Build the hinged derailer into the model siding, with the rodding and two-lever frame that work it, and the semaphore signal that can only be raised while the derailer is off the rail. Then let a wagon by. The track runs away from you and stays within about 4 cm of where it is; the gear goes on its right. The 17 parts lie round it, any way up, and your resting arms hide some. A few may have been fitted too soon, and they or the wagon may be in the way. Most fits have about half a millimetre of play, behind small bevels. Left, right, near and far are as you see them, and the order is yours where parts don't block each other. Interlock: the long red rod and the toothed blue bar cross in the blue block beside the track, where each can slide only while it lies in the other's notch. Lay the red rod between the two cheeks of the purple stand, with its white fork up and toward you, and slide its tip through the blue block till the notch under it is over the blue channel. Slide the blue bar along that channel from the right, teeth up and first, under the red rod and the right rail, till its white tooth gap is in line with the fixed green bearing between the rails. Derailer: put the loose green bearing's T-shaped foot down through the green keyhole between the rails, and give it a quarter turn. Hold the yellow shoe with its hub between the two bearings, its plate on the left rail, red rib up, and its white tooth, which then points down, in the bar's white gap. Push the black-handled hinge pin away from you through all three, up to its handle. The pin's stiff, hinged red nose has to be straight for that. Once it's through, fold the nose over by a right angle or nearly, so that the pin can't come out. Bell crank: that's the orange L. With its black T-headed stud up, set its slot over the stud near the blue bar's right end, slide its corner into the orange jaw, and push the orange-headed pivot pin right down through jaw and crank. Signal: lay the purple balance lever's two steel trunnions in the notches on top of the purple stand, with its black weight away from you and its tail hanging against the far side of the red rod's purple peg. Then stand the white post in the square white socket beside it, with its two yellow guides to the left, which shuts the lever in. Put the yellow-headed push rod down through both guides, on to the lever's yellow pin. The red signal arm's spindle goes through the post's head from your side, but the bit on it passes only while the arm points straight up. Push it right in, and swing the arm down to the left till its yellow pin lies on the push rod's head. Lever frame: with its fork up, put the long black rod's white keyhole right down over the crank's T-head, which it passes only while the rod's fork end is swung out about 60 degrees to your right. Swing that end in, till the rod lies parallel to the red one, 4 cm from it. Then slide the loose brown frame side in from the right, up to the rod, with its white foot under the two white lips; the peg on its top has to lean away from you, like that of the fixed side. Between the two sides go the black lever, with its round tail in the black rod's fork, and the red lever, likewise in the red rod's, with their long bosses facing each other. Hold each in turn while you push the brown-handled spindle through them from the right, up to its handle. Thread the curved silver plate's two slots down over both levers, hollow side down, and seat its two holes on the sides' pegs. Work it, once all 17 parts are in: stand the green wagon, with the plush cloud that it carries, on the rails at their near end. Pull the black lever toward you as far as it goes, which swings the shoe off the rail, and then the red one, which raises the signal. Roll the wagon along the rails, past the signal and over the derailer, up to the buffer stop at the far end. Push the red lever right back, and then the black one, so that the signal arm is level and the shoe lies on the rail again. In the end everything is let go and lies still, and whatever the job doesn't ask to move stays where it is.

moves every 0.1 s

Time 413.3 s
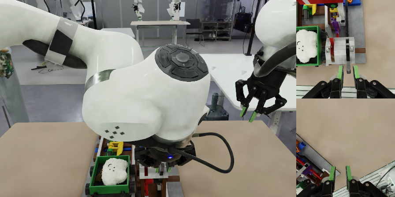C526 R569581386482598511573521434019e593506260 L506597353498589545600500506019e398504287

L500478492
L499480492
L499489497
L499495500
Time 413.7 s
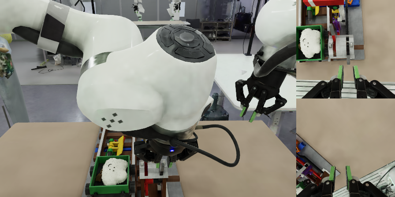C526 R569581386482598511573521434019e593506260 L506591350498589545600500506019e395504287

L499498502
L500498502
L500498501
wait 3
L498494505497500500500
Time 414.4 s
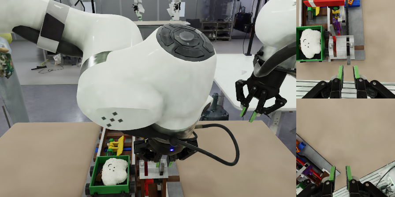C526 R569581386482598511573521434019e593506260 L506591350497589545600500506019e395504287

L497488509493500499500
L494489516487500499500
L492494518483500499500
L493500519481500500500
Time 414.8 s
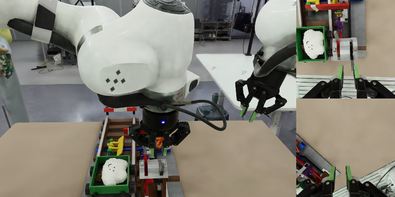C526 R569581386482598511573521434019e593506260 L502587357499596526600499506019e396504288

L495500519482501500500
L496500519482501499500
L495500520482500499500
L494499520482500499500
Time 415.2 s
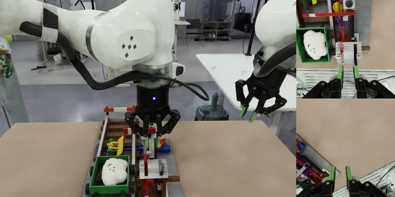C526 R569581386482598511573521434019e593506260 L499588365500600500600500506019e406506291

L495499519482501499500
L495499519482501499500
L494499520483500499500
L498498513490500500500
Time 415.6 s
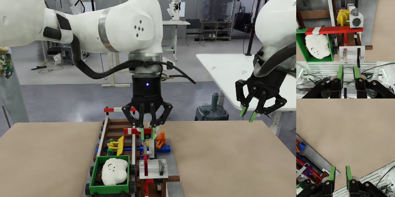C526 R569581386482598511573521434019e593506260 L497588372502597476600500506019e420513297

L499498510491500500500
L498498508490500500500
L495500514490500499500
L498501511493501499500
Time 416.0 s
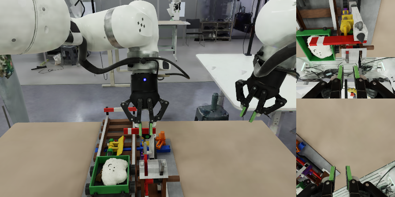C526 R569581386482598511573521434019e593506260 L495589376502593463600500506019e428519304

L500498504495501500500
L498499506495500500500
L497502508494500500500
L497502507494500500500
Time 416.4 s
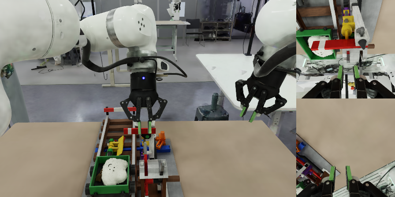C526 R569581386482598511573521434019e593506260 L494589378502590456600500506019e431523309

L499501506495500500500
L501499503
hold
hold
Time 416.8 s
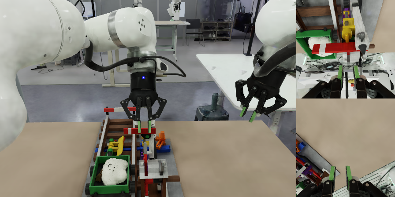C526 R569581386482598511573521434019e593506260 L494589379503588453600500506019e432526312

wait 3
L499507497
L499513494
L501515493
L501511495
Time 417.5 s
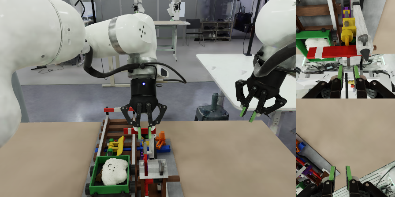C526 R569581386482598511573521434019e593506260 L494593377502588452600500506019e432525310

L499508496
L499508497
L500507497
L500504499
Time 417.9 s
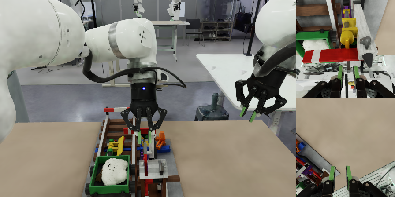C526 R569581386482598511573521434019e593506260 L494596376502588452600500506019e431524309

L500504498
L500506498
L500507497
L500504499
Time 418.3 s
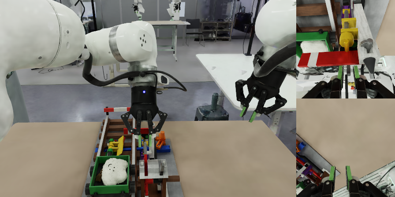C526 R569581386482598511573521434019e593506260 L495598374502588452600500506019e431523308

hold
L499499501501500500480
L499500501501500500480
L500501500501500500483
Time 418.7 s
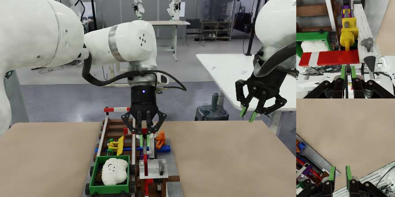C526 R569581386482598511573521434019e593506260 L494598375503588453600500506008e431523308

L500501500500500500491
L500501500500500500492
L500501500500500500492
L500499496506500500492
L500498492511500501492
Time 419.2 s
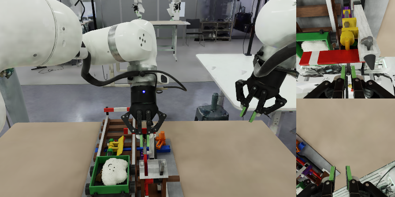C526 R569581386482598511573521434019e593506260 L494597374502590457600500506008e429521305

L501496486517500501492
L500496484519500501492
L499497483520500500492
L499498483520500500492
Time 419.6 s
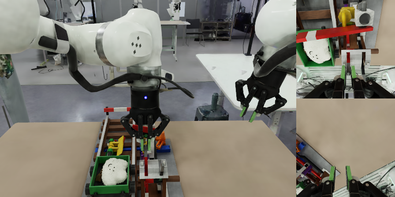C526 R569581386482598511573521434019e593506260 L495595368500599484600501506008e414509294

L499500483519500500492
L500500484519500501492
L500502484519500501492
L500503484519500501492
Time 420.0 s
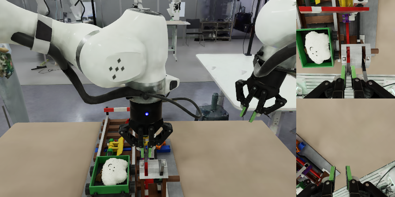C526 R569581386482598511573521434019e593506260 L495595362499599512600501505008e398505290

L500504484520500500492
L500505486518499500492
L499504491511499500492
L499504494508500500492
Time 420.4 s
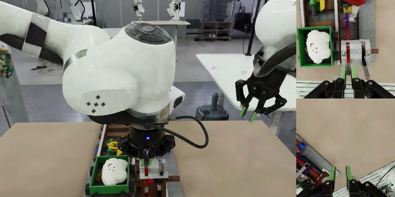C526 R569581386482598511573521434019e593506260 L495596357498594533600500506008e390504289

L499504494509500500492
L500504492510500500492
L500504495507500500492
L500504496506500500492
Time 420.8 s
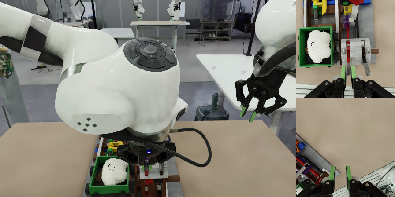C526 R569581386482598511573521434019e593506260 L496597354497590544600500506008e389504288

L500504495507500500492
L500504494508500500492
L499503497505500500492
L499503497
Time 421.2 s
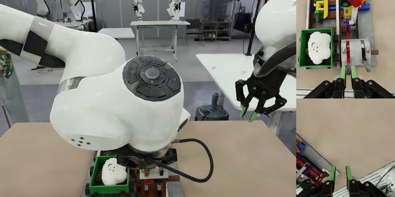C526 R569581386482598511573521434019e593506260 L496598353497586552600500506008e388503287

L499503497
L500503497
L500503497
L500503497
L500503497
L500503497
L500503497
L500503497
L500503497
L500503497
L500503497
L499502499496500500492
L499501501494500500492
L499501501495500500514
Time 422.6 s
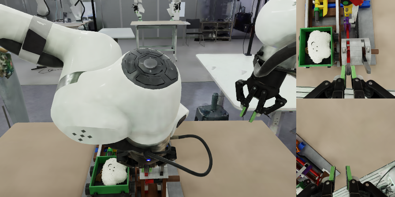C526 R569581386482598511573521434019e593506260 L495597353497588547600500506008e388503287

L500501500499500500511
L500502500500500500511
hold
L501492499
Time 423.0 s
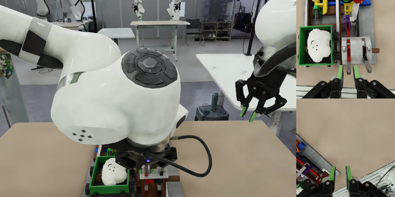C526 R569581386482598511573521434019e593506260 L495598353498588547600499506019e388504287

L501484495
L500479492
L499480492
L500490497
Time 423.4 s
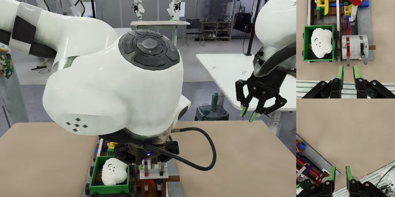C526 R569581386482598511573521434019e593506260 L496591349498588547600499506019e385503287

L500496500
L500500502
L500499502
L500499502
L500499502
L500499502
L500499502
L500499502
hold
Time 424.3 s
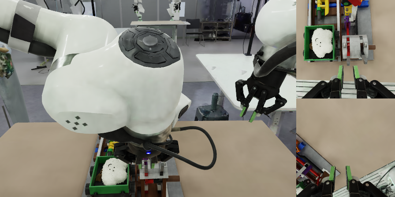C526 R569581386482598511573521434019e593506260 L496591349498588547600499506019e384504287

hold
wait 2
L492495500498500500480
L484490499495500500480
L475495497491501500483
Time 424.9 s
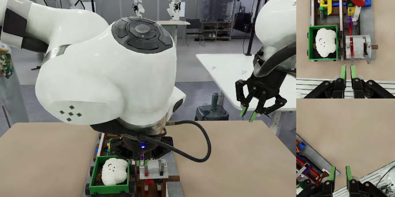C526 R569581386482598511573521434019e593506260 L492589350497590543600500506004e381504287

L471505497490501499492
L474518497491500499500
L478521497493500499500
L481523496494500499500
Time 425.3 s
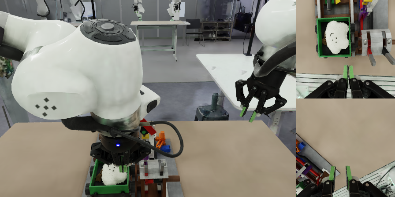C526 R569581386482598511573521434019e593506260 L481595349497595532600501506000e372505289

L482523497494500499500
L481523497493501499500
L482523498494501499500
L490514498496500498500
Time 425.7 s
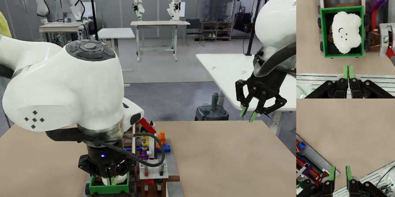C526 R569581386482598511573521434019e593506260 L473604348498597524600501506000e368506289

L494513498
L495514498498500500500
L494519498
L497512500498500499500
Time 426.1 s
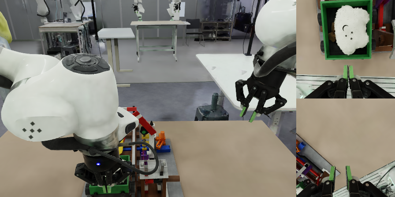C526 R569581386482598511573521434019e593506260 L471610348498598521600501506000e368506290

L500508500
L500508500
L500509499
L501509499
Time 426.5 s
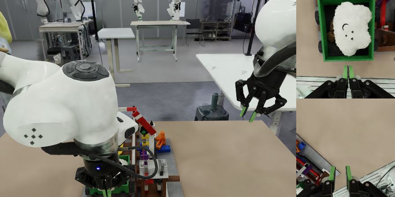C526 R569581386482598511573521434019e593506260 L471613348498598520600500506000e369506290

L500507500
L500508500
L500507500
L500504500
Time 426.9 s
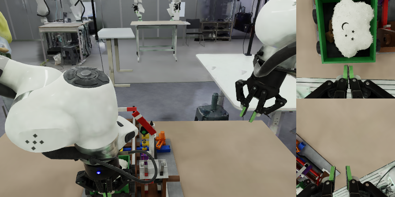C526 R569581386482598511573521434019e593506260 L471616348498598520600500506000e370506290

hold
Le502499496
Le502499496
hold
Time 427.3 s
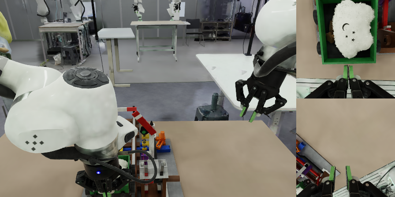C526 R569581386482598511573521434019e593506260 L471616348498598521600500506000e371506289

L501501499
hold
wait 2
L501501503
L500501507
